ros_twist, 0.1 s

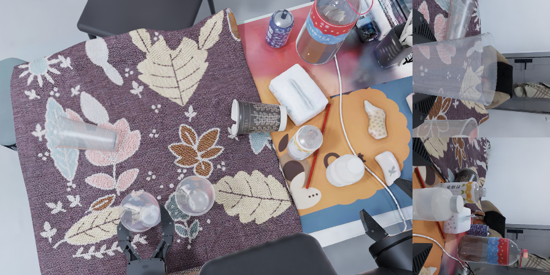R 144 -366 110, 91 37 -18, 37 -93 0, 108. L 260 159 94, 95 -19 -24, -20 -98 1, 72. Camera 159 40 1030, 23 -7 -97, -30 -95 0

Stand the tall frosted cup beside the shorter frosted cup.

right_twist: {linear: {x: 0.000, y: 0.000, z: 0.000}, angular: {x: 0.00, y: 0.00, z: 0.00}}
right_gripper: {position: 0.107}
left_twist: {linear: {x: -0.004, y: -0.002, z: -0.001}, angular: {x: 0.00, y: 0.00, z: 0.00}}
left_gripper: {position: 0.108}
